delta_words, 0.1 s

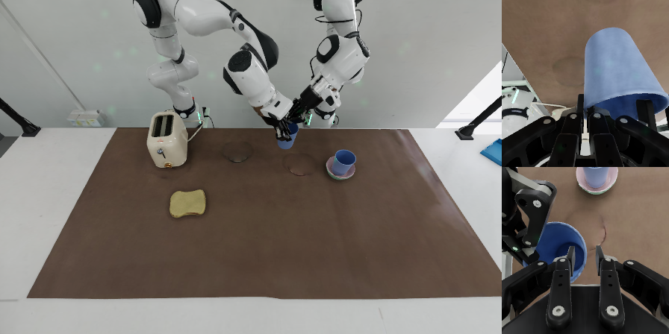R 144 574 563, 51 86 8, -2 11 -99, 30. L 146 579 641, -56 83 -5, 0 -6 -100, 6. Camera 790, 1 81 59, 100 -1 0

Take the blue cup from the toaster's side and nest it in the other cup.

R left 28 up 39 away 1 tipaway 0 open 40 L right 2 up 5 near 1 cw 2 close 5
